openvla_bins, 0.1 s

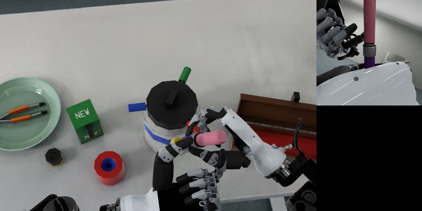R 52 62 683, -93 11 -34, -15 -99 9, 17, tips -26 119 184, -32 163 205, -38 125 157, -59 130 148, -79 136 140. L 71 65 612, 38 -91 -18, 92 35 19, 47, tips 9 108 196, 10 188 202, 23 127 151, 45 133 145, 66 138 140. Camera 888, 0 -47 -88

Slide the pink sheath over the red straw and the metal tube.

128 128 128 128 128 128 1 128 128 128 128 128 128 128 128 128 128 128 128 128 128 128 127 129 127 128 128 128 147 128 128 128 128 128 128 128 128 128 128 128 128 128 128 128
